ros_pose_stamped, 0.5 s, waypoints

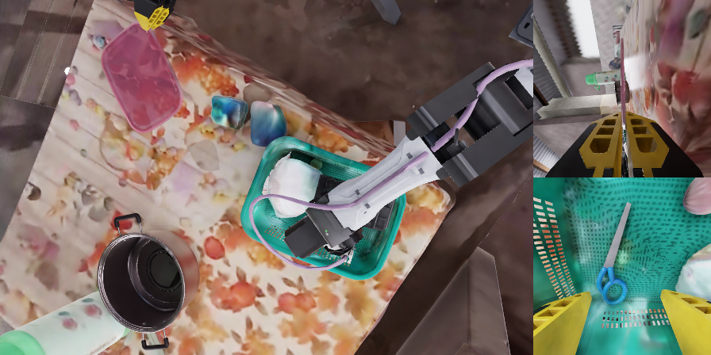R -415 -56 -188, -4 5 -100, -28 96 6, 88. L -332 493 -127, -100 -7 -7, 7 -1 -100, 2. Camera -211 -134 696, -28 27 -92, 47 -80 -38
right_pose: {position: {x: -0.4147, y: -0.0557, z: -0.1878}, orientation: {x: 0.141, y: -0.990, z: -0.026, w: 0.017}}
right_gripper: {position: 0.0880}
left_pose: {position: {x: -0.3322, y: 0.4935, z: -0.1275}, orientation: {x: -0.501, y: -0.532, z: 0.504, w: 0.461}}
left_gripper: {position: 0.0023}

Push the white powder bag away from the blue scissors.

right_pose: {position: {x: -0.4176, y: -0.0566, z: -0.1910}, orientation: {x: 0.145, y: -0.989, z: -0.025, w: 0.023}}
right_gripper: {position: 0.0797}
left_pose: {position: {x: -0.3321, y: 0.4935, z: -0.1273}, orientation: {x: -0.501, y: -0.532, z: 0.504, w: 0.462}}
left_gripper: {position: 0.0000}
